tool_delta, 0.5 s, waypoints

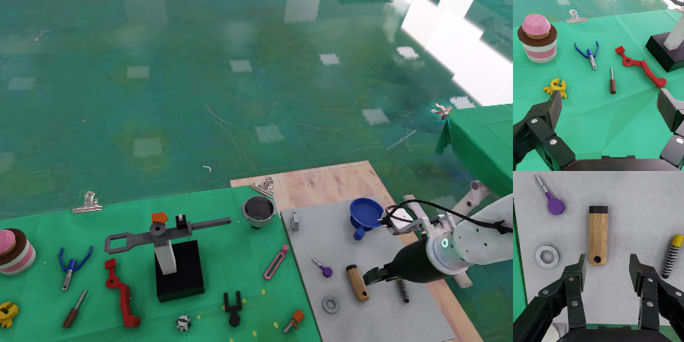R 325 676 285, -8 97 22, 98 3 20, 47. L -430 566 78, 24 49 84, 97 -18 -18, 96. Camera 763, 6 75 65, 100 -7 0

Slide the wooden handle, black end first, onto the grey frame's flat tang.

R503491520498496500499 L500500500
